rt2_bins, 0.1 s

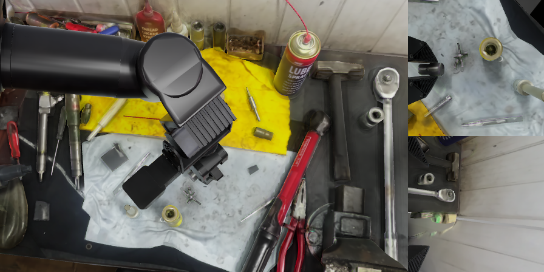R 487 -333 199, 79 21 -58, 27 -96 2, 103. L 345 56 44, 0 0 -100, 50 87 0, 20. Camera 173 -10 848, 28 9 -95, 31 -95 0

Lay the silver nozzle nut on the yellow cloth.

0 128 128 128 128 128 128 0 128 128 128 128 128 128 235
